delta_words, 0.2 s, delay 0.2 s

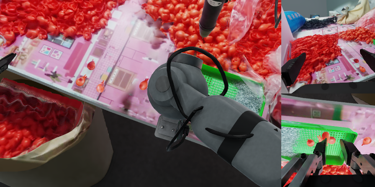R 93 892 318, 10 95 30, -97 2 25, 29. L -308 780 426, 62 26 74, 77 -3 -64, 100. Camera 959, 0 93 36, 100 0 0

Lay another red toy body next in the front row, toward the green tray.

R right 9 down 2 near 4 tipaway 2 cw 1 open 1
